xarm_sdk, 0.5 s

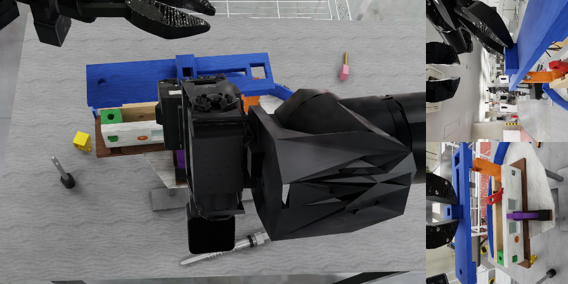R 461 -26 356, 70 4 -71, -7 100 -1, 25. L 499 -41 443, -28 -95 -12, 96 -29 0, 18. Camera 153 3 867, 40 -10 -91, -6 -99 8
right.set_servo_cartesian([461.1, -26.4, 356.2, -179.2, 44.9, -175.2])
right.set_gripper_position(210)
left.set_servo_cartesian([499.3, -40.7, 442.9, 179.9, 83.2, 73.3])
left.set_gripper_position(150)

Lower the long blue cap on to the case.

right.set_servo_cartesian([462.5, -27.0, 339.1, -179.2, 44.7, -175.4])
right.set_gripper_position(0)
left.set_servo_cartesian([499.3, -40.7, 442.8, 179.9, 83.2, 73.3])
